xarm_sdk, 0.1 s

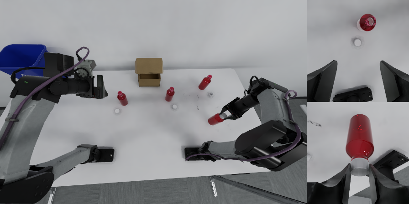R 198 -428 149, 1 0 -100, -86 -51 -1, 30. L 280 254 260, 57 -21 -79, -19 -97 12, 77. Camera -1 1 728, 44 -3 -90, -1 -100 3
right.set_servo_cartesian([197.6, -428.0, 149.4, -179.5, -0.5, -59.5])
right.set_gripper_position(295)
left.set_servo_cartesian([280.3, 254.3, 260.2, 171.5, -36.6, -6.1])
left.set_gripper_position(749)

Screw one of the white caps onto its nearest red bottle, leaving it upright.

right.set_servo_cartesian([194.1, -424.5, 138.9, -179.8, 0.7, -59.5])
right.set_gripper_position(196)
left.set_servo_cartesian([291.4, 207.3, 258.4, 162.8, -40.0, -9.7])
left.set_gripper_position(702)
